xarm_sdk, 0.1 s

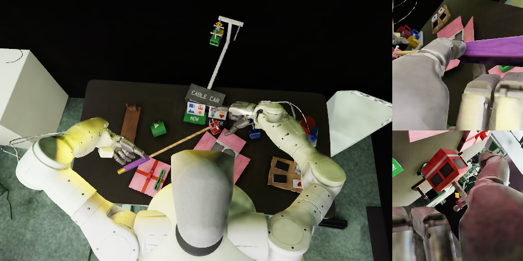R 467 -77 133, -37 67 -64, -88 -48 1, 95, tips -45 -43 203, -47 -153 202, -15 -76 100, 4 -80 92, 22 -87 79. L 300 233 163, -50 -86 -9, 2 9 -100, 17, tips -31 91 192, -31 116 192, -12 79 98, 5 80 91, 25 86 80. Camera 5 4 1310, 34 2 -94, 4 -100 -1
right.set_servo_cartesian([466.9, -77.2, 133.4, 178.8, 49.9, -62.3])
right.set_gripper_position(850)
right.move_thumb(-45.0, -43.1, 202.7)
right.move_index(-46.9, -153.2, 201.6)
right.move_middle(-15.5, -75.7, 99.6)
right.move_ring(3.7, -80.3, 92.4)
right.move_little(22.0, -87.3, 79.1)
left.set_servo_cartesian([299.9, 233.3, 163.4, -95.1, -1.7, 149.9])
left.set_gripper_position(150)
left.move_thumb(-30.9, 91.4, 191.5)
left.move_index(-30.8, 116.4, 191.8)
left.move_middle(-12.3, 79.2, 97.6)
left.move_ring(5.3, 80.2, 91.2)
left.move_little(24.5, 85.6, 80.3)

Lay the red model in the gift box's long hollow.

right.set_servo_cartesian([466.9, -77.2, 133.3, 178.6, 49.8, -62.5])
right.set_gripper_position(831)
left.set_servo_cartesian([299.7, 233.5, 163.4, -95.1, -1.7, 150.0])
left.set_gripper_position(0)
left.move_thumb(-31.0, 91.0, 191.8)
left.move_index(-30.7, 116.3, 191.8)
